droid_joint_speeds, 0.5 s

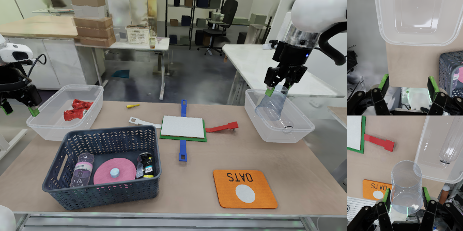R joints 22 -19 -15 -123 -5 104 -4, 457 -371 256, 0 0 -100, 27 -96 0, 64. L joints 10 -36 1 -144 2 110 13, 359 483 199, -1 0 -100, -2 -100 0, 73. Camera -82 23 555, 79 -4 -61, -1 -100 5

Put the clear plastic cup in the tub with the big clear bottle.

[-0.13, 0.13, -0.15, 0.12, -0.01, 0.01, 0.06, 0.23, 0.00, 0.00, 0.00, 0.00, 0.00, 0.00, 0.00, 0.13]
